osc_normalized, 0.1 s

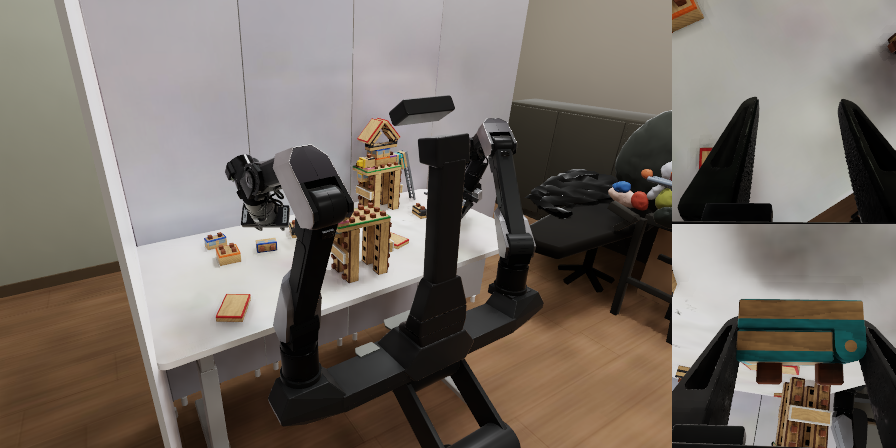R 328 -418 51, 5 47 -88, -99 -13 -12, 63. L 242 286 189, 60 -37 -71, -52 -86 0, 50. Camera -638 602 613, 79 -45 -41, -49 -87 0

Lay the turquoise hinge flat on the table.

[-0.008, 0.011, -0.026, 0.063, 0.043, -0.048, 0.53, 0.000, 0.000, 0.000, 0.000, 0.000, 0.000, -0.05]
